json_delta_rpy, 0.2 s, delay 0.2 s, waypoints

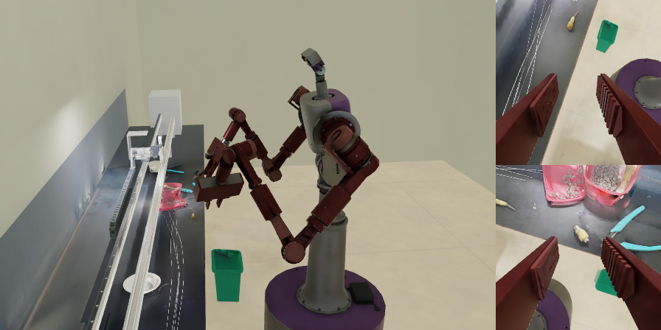R 531 -166 113, 51 17 -84, 32 -95 0, 38. L 501 233 143, 20 -54 -82, -94 -33 -1, 35. Base. Camera 464 1744 848, -6 -94 -34, -100 6 0

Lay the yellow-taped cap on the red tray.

{"right": {"position": {"x": 0.4, "y": -0.6, "z": -0.1}, "rotation": {"roll": -0.2, "pitch": 0.1, "yaw": -0.1}, "grip": 0.41}, "left": {"position": {"x": 0.4, "y": 1.2, "z": 0.2}, "rotation": {"roll": 0.1, "pitch": 0.0, "yaw": 0.4}, "grip": 0.37}, "base": {"forward": 20.1, "left": 3.4, "turn_left": 0.0}}
